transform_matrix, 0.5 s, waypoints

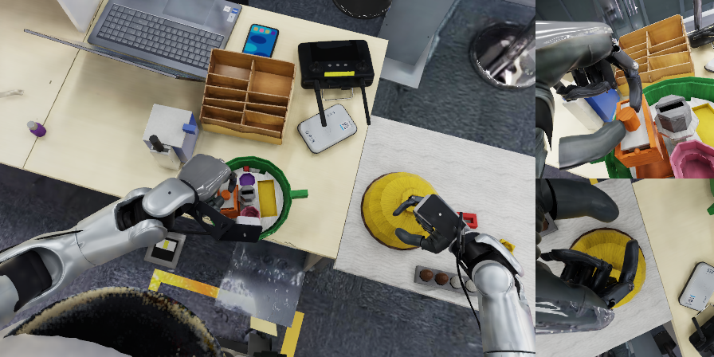R 381 -297 157, -30 74 -60, 95 25 -18, 27, tips 66 129 79, 21 156 113, 8 114 53, -11 115 52, -33 111 53. L 351 58 136, 5 -19 -98, -89 43 -13, 16, tips 43 -116 88, 16 -135 113, -6 -101 57, -21 -103 55, -45 -99 55. Camera 157 -85 1002, 28 7 -96, 26 -97 0
right matrix: -0.020 0.953 -0.303 0.381 0.630 0.247 0.736 -0.297 0.777 -0.176 -0.605 0.157; gripper: 0.027; thumb: 0.066 0.129 0.079; index: 0.021 0.156 0.113; middle: 0.008 0.114 0.053; ring: -0.011 0.115 0.052; little: -0.033 0.111 0.053
left matrix: -0.447 -0.893 0.052 0.351 -0.882 0.431 -0.191 0.058 0.148 -0.131 -0.980 0.136; gripper: 0.016; thumb: 0.043 -0.116 0.088; index: 0.016 -0.135 0.113; middle: -0.006 -0.101 0.057; ring: -0.021 -0.103 0.055; little: -0.045 -0.099 0.055

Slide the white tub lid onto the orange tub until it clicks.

right matrix: 0.095 0.989 -0.109 0.377 0.822 -0.016 0.569 -0.423 0.562 -0.144 -0.815 0.124
left matrix: -0.446 -0.893 0.049 0.349 -0.882 0.430 -0.195 0.057 0.153 -0.130 -0.980 0.119; gripper: 0.000
